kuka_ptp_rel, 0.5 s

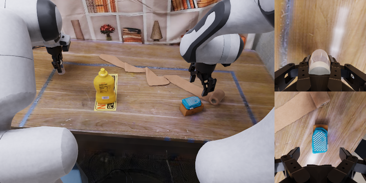R joints -6 0 7 -145 0 145 21, 460 -245 149, 0 0 -100, -91 -41 0, 85. L joints 13 48 5 -86 -5 134 56, 681 453 38, 0 0 -100, -99 -15 0, 37. Camera -177 -2 731, 71 2 -70, 5 -100 3

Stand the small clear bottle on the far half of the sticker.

R: PTP_REL {A1 -0.37, A2 0.08, A3 0.38, A4 0.13, A5 0.43, A6 -0.23, A7 -0.41}
R: GRIP(85.0)
L: PTP_REL {A1 -0.01, A2 -3.69, A3 0.06, A4 -0.91, A5 0.41, A6 -2.68, A7 -0.13}
L: GRIP(0.1)
